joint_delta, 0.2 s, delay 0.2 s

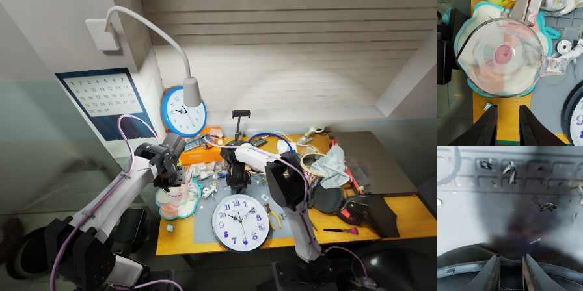R joints 29 132 102 -75 -7 26, 317 -84 33, -28 -2 -96, 5 -100 1, 17. L joints -25 88 81 -71 -6 -27, 290 173 198, 23 1 -97, 6 -100 0, 17. Camera -66 27 822, 65 -4 -76, -6 -100 0

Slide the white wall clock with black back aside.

R512464461488491509501 L500500500500500500499
